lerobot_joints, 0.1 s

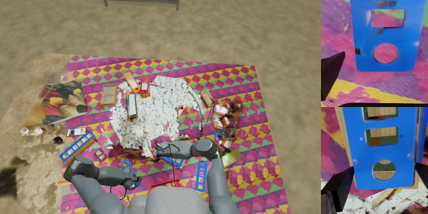R joints 5 88 -101 65 -88 34 -16, 438 48 53, 19 10 -98, -90 41 -14, 79. L joints 13 -42 95 -97 -149 -21 -34, 179 233 11, -1 0 -100, 58 -82 0, 100. Camera 75 45 1513, 47 2 -88, 6 -100 1
{"right_j1.pos": 5.5, "right_j2.pos": 88.4, "right_j3.pos": -101.5, "right_j4.pos": 65.3, "right_j5.pos": -88.0, "right_j6.pos": 34.5, "right_j7.pos": -15.7, "right_grip.pos": 78, "left_j1.pos": 13.1, "left_j2.pos": -41.9, "left_j3.pos": 95.4, "left_j4.pos": -97.4, "left_j5.pos": -149.4, "left_j6.pos": -21.4, "left_j7.pos": -34.1, "left_grip.pos": 99}

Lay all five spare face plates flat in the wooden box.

{"right_j1.pos": 5.5, "right_j2.pos": 88.3, "right_j3.pos": -101.4, "right_j4.pos": 65.3, "right_j5.pos": -88.2, "right_j6.pos": 34.6, "right_j7.pos": -15.7, "right_grip.pos": 65, "left_j1.pos": 14.2, "left_j2.pos": -41.8, "left_j3.pos": 94.0, "left_j4.pos": -96.7, "left_j5.pos": -148.5, "left_j6.pos": -20.8, "left_j7.pos": -34.4, "left_grip.pos": 100}
